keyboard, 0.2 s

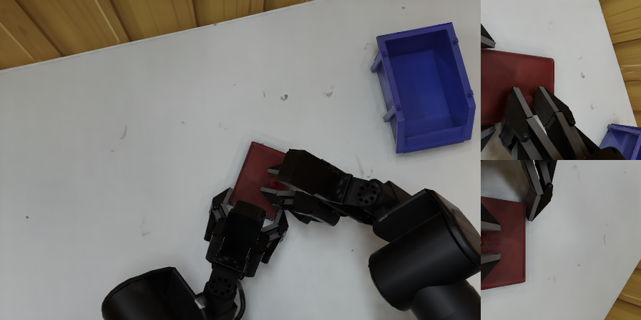R 54 914 135, -63 73 25, 35 -1 94, 25. L 22 941 106, 27 64 72, 93 0 -36, 78. Camera 954, 0 98 19, 100 0 0

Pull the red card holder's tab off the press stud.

R> d4 r2 s1 i3 j8 x10 L> a1 r1 w2 x12
